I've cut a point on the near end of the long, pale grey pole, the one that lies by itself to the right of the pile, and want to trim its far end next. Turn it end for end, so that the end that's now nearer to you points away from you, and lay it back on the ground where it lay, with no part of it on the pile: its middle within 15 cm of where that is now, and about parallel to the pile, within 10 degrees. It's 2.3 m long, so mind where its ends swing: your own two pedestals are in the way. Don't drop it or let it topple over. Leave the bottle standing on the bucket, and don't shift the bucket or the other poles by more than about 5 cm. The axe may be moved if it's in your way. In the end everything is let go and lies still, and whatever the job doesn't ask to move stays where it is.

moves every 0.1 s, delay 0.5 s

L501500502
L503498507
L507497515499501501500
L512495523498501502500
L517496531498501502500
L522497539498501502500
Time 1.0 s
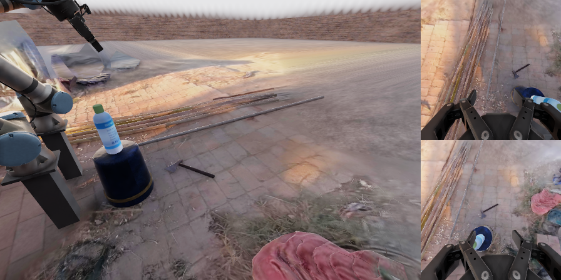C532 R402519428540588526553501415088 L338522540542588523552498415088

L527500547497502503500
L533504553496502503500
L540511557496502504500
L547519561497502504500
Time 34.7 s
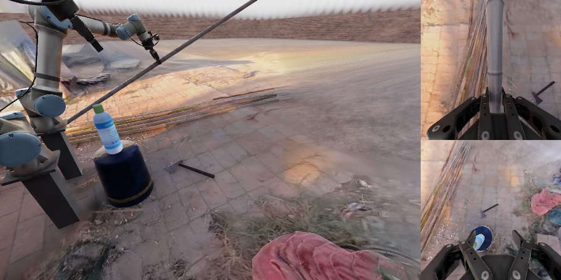C532 R402519428540588526553501415088 L401553618539590521548500412027

L470440510504495494490
L470439510505495494490
L470439510505495494490
L470440509505495494490
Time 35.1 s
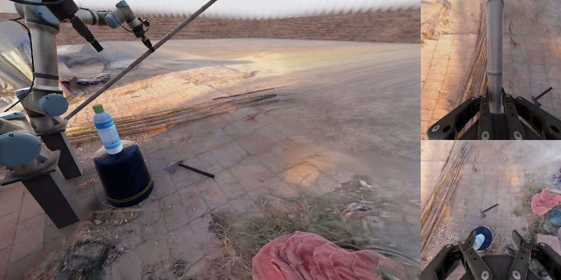C532 R402519428540588526553501415088 L390532622544585527552500415027

L469440509505495493490
L469439508505494493490
L469439508506494493490
L470440508506493494490
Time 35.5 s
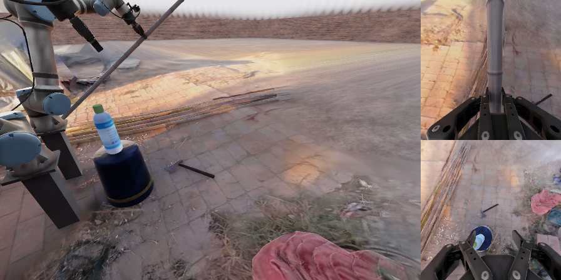C532 R402519428540588526553501415088 L379511626548581534558500418027

L470440507506494494490
L470439507506493493490
L469439506506494493490
L469439506507493493490
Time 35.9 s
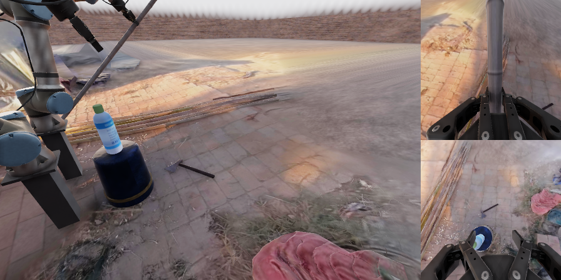C532 R402519428540588526553501415088 L368489630552574542563500423027

L469440505507493494490
L469440505507492494490
L469439505507492494490
L470441505507493494490
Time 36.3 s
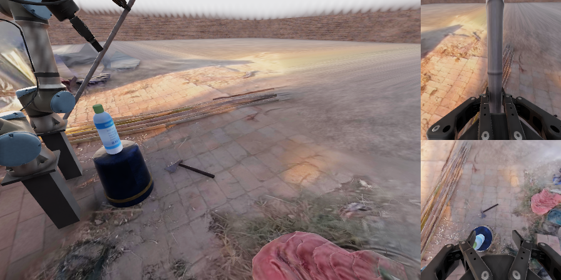C532 R402519428540588526553501415088 L356468632554566552570500428027

L472445505507493494490
L474450504507493495490
L476454504507493495490
L479460503506494496490
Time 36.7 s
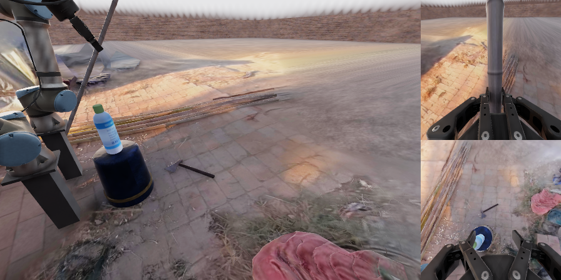C532 R402519428540588526553501415088 L345446634553557562576500435027

L481463503506495496490
L484469502505496497490
L486473502504496497490
L490479501503497498490
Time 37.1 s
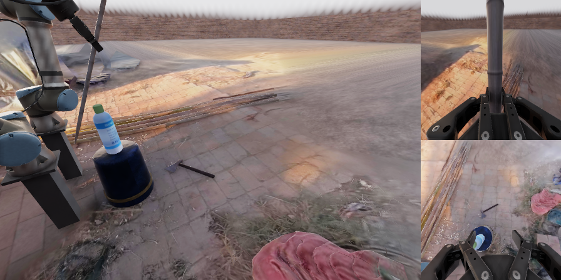C532 R402519428540588526553501415088 L335426636551548572582500442027

L491483502503497498490
L494489502
L496492502
L498497501
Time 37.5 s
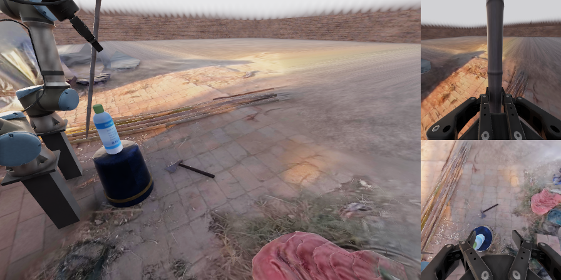C532 R402519428540588526553501415088 L328413636548540578585500448027

hold
hold
hold
hold
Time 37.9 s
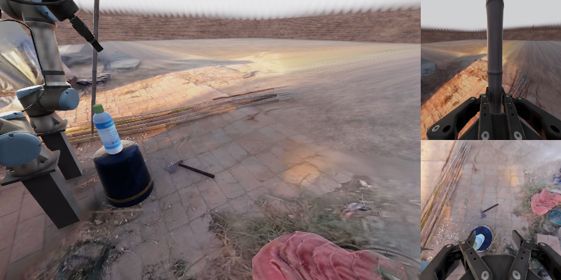C532 R402519428540588526553501415088 L325407637546537581587500450027

L496499501500497500490
L491500502500494500490
L487501503500490500490
L485500502500490500490
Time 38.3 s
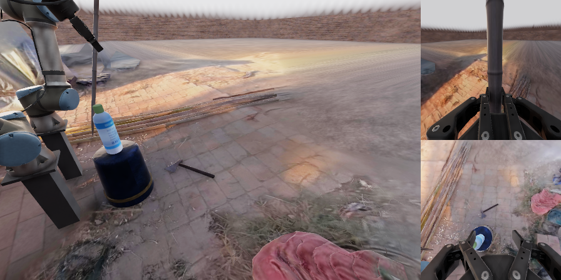C532 R402519428540588526553501415088 L325407637546537581587500450027

L484501502500489500490
L484501502500490500490
L485502502500490500490
L485502502499490500490
L484503502499489500490
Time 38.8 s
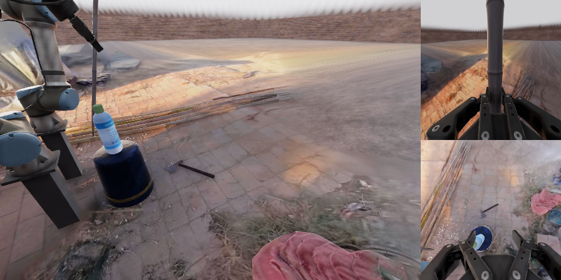C532 R402519428540588526553501415088 L321407638539537584591500458027

L484503502499488500490
L490502502500492500490
L491502501499492500490
L489504501499492500490
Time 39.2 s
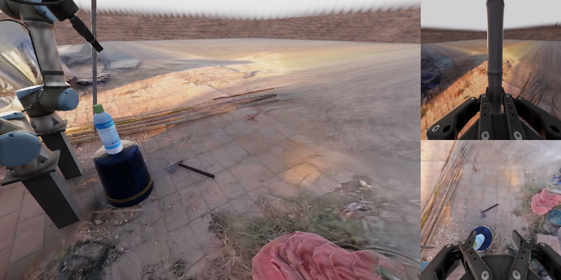C532 R402519428540588526553501415088 L315408639528537589595500470027

L484505501498489500490
L484506502499489500490
L486505501499489500490
L486508502498488500490
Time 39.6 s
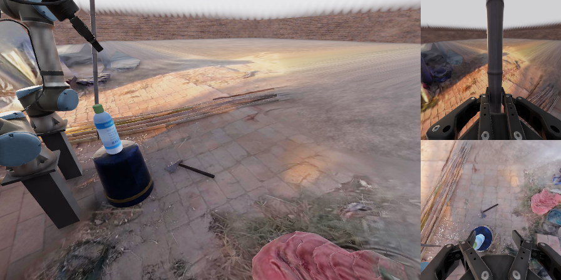C532 R402519428540588526553501415088 L310409640516538591598500483028

L486508501498488500490
L487509502498489500490
L488509501498489500490
L488510501498489499490
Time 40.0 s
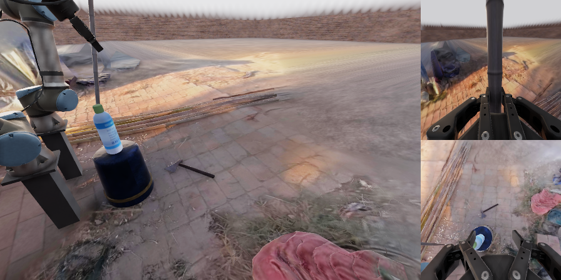C532 R402519428540588526553501415088 L304410640504539592600500495027

L487511501497488499490
L488510500498489499490
L490511500497489500490
L490513499497489499490
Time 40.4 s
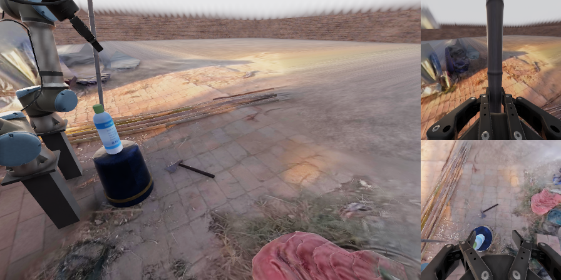C532 R402519428540588526553501415088 L299413640491541591599500510027

L490514499497489499490
L490513499497490499490
L492514499497490499490
L493516499497490499490
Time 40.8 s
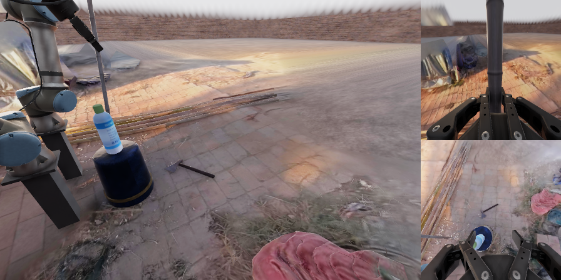C532 R402519428540588526553501415088 L295416640478544587597500524027

L494516498497489498490
L494516498497490499490
L496511499498493499490
L497512498498493499490
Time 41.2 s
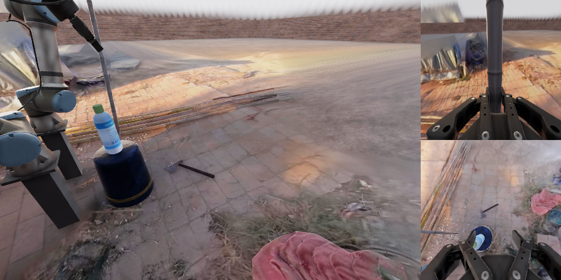C532 R402519428540588526553501415088 L291421640467548582593500537028

L498513497497493498490
L498517497497491498490
L498516497497492498490
L498517497497491498490
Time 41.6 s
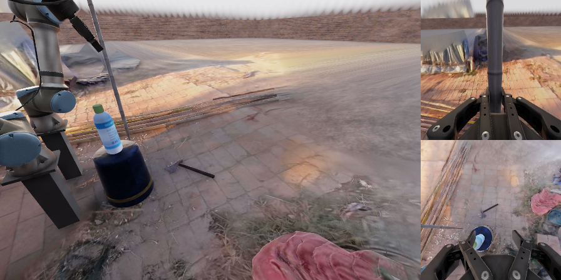C532 R402519428540588526553501415088 L289426639458551575587500549028

L499517498497492498490
L500517498498493499490
L500516497498493498490
L501518496497493498490
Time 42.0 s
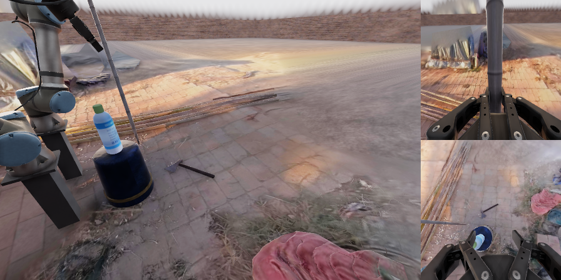C532 R402519428540588526553501415088 L288431638453554569582500557027

L501515496497493498490
L501517497497494498490
L500511498498496499490
L501511498499496499490
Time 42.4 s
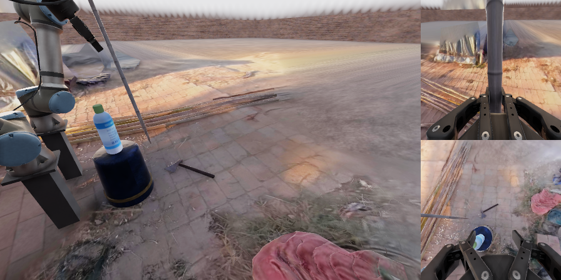C532 R402519428540588526553501415088 L287437637448558563577500564028

L503512497498496499490
L504517496498494498490
L504516496498494498490
L503517497498494498490
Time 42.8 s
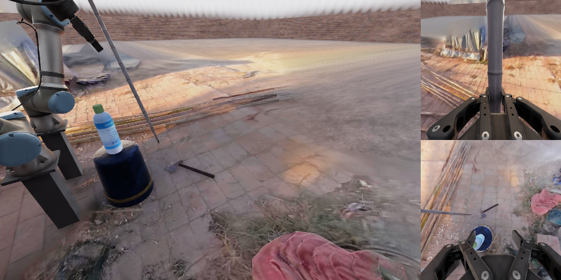C532 R402519428540588526553501415088 L287443635444561556571500570028

L503517497498495498490
L503516497498495498490
L503514497498496498490
L504512496498496498490
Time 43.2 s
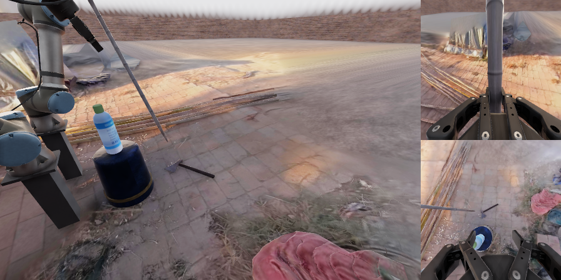C532 R402519428540588526553501415088 L288448634443564552567500574027

L505514497498496498490
L506516497498496498490
L506516497499496498490
L506516497498496498490
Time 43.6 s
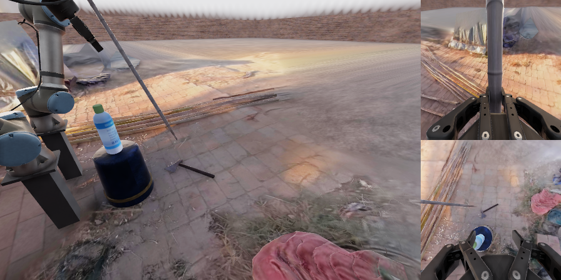C532 R402519428540588526553501415088 L289453633441566546562500579027

L505515495499496498490
L505515496498496498490
L505517496498496498490
L504509497499497498490
